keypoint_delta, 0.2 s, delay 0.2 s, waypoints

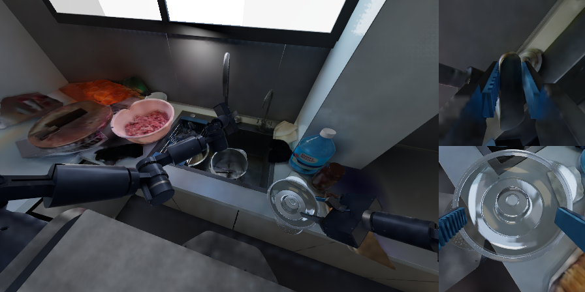R 331 559 173, -36 81 47, 80 1 60, 88. L 73 553 688, 33 46 82, 48 67 -57, 20. Base. Head 17 50. Camera 661, -1 77 64, 100 1 0

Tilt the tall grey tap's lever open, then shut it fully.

R500500501504500501497501496 L497502498501493505507501497 B500500500 E499499
